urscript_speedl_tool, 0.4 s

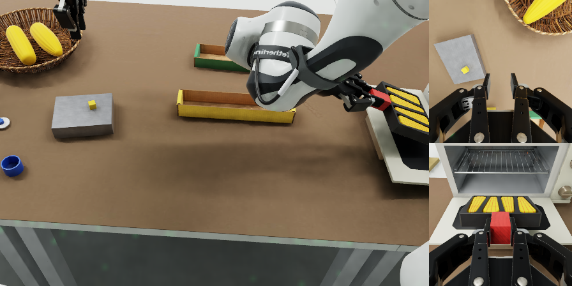R 363 590 664, 92 39 1, 1 0 -100, 27. L -280 549 813, 0 100 0, 8 0 100, 35. Camera 721, 3 75 66, 100 -4 0

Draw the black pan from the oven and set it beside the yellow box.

speedl(in_tool([-0.055, 0.027, -0.105, -0.02, 0.00, 0.01]), a=5) # right
rq_move(255) # right
speedl(in_tool([0.000, 0.000, 0.000, 0.00, 0.00, 0.00]), a=5) # left
rq_move(151) # left
